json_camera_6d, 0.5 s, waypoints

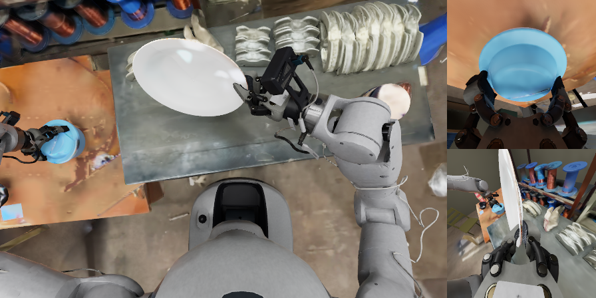R 29 -133 471, -87 -41 28, 48 -84 25, 4. L -596 -27 812, 8 2 100, 68 -73 -4, 115. Camera 836, -8 -1 -100
{"right": {"position": [0.029, -0.133, 0.471], "rotation": [-0.137, -0.347, -0.928, 0.477, -0.844, 0.246], "gripper": 0.004}, "left": {"position": [-0.596, -0.027, 0.812], "rotation": [-0.726, -0.683, 0.073, 0.682, -0.730, -0.040], "gripper": 0.115}}

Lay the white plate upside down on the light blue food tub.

{"right": {"position": [0.026, -0.132, 0.468], "rotation": [-0.133, -0.342, -0.930, 0.470, -0.848, 0.245], "gripper": 0.000}, "left": {"position": [-0.595, -0.029, 0.811], "rotation": [-0.721, -0.690, 0.064, 0.689, -0.723, -0.044], "gripper": 0.075}}
